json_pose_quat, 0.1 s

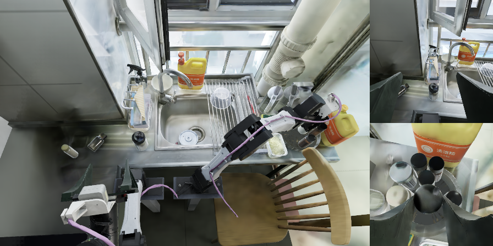R 238 -647 170, 22 -86 -46, -97 -25 0, 43. L -38 131 459, 98 11 18, 11 -99 0, 87. Camera -193 -47 962, 48 -3 -88, -3 -100 2
{"right": {"position": [0.238, -0.647, 0.170], "rotation": [0.319, 0.675, -0.523, 0.412], "gripper": 0.043}, "left": {"position": [-0.038, 0.131, 0.459], "rotation": [0.042, -0.639, -0.034, -0.767], "gripper": 0.087}}

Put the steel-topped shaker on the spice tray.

{"right": {"position": [0.237, -0.642, 0.136], "rotation": [0.312, 0.682, -0.527, 0.400], "gripper": 0.000}}
